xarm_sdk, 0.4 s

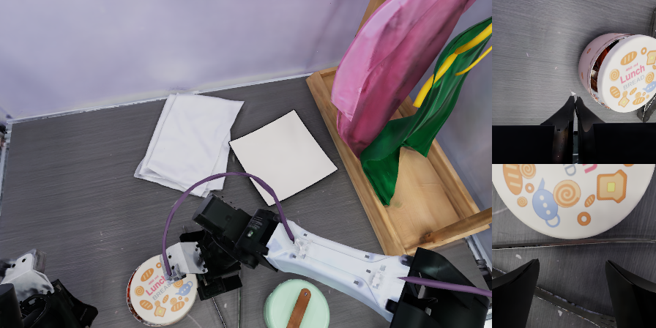R 252 55 57, -13 63 -77, 98 19 -1, 75. L 215 275 144, 52 -13 -85, 18 -95 25, 0. Camera 147 2 769, 42 -10 -90, -22 -98 0
right.set_servo_cartesian([251.8, 55.0, 57.4, -179.2, -40.1, 100.4])
right.set_gripper_position(728)
left.set_servo_cartesian([214.7, 275.0, 143.9, 163.6, -28.1, 18.4])
left.set_gripper_position(0)

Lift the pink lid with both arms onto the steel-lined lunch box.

right.set_servo_cartesian([249.0, 84.2, 57.4, -178.7, -40.2, 100.0])
right.set_gripper_position(727)
left.set_servo_cartesian([214.8, 274.8, 142.5, 163.5, -28.0, 18.7])
